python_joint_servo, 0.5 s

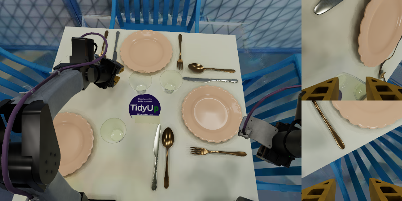R joints -17 65 57 -72 0 -79, 191 -289 161, 16 -6 -98, 87 -46 17, 34. L joints 0 111 71 -18 26 -62, 458 152 78, 47 -45 -76, 63 -43 64, 26. Camera 93 25 698, 38 1 -92, 2 -100 0
right.servo_j([-0.295, 1.132, 0.988, -1.256, 0.004, -1.385])
right.gripper.move(0.034)
left.servo_j([-0.005, 1.945, 1.238, -0.308, 0.456, -1.078])
left.gripper.move(0.026)

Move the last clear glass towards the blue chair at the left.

left.servo_j([-0.273, 1.971, 1.641, -1.051, 0.087, -1.161])
left.gripper.move(0.039)
